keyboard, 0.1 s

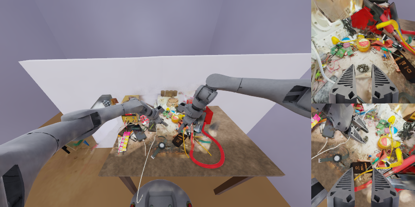R 192 543 430, -14 98 15, 74 1 67, 72. L 77 628 572, 54 79 30, 48 0 -88, 66. Base. Camera 663, -1 58 82, 100 2 0

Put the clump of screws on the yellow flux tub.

R> z2 L> f2 z2
